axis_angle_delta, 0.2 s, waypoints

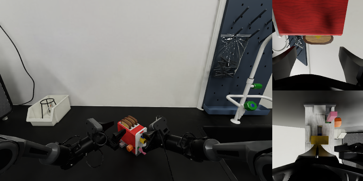R 466 -60 109, 66 67 -34, -71 71 0, 0. L 482 70 141, 71 -70 7, 70 71 -1, 80. Camera -1 -16 531, 92 0 -39, 0 -100 0

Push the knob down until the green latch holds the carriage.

right position: -0.3 0.3 -2.3; rotation: -0.41 0.66 0.63 1.5
left position: 0.0 0.0 0.0; rotation: 0.23 -0.76 -0.61 0.1; gripper: 8.0
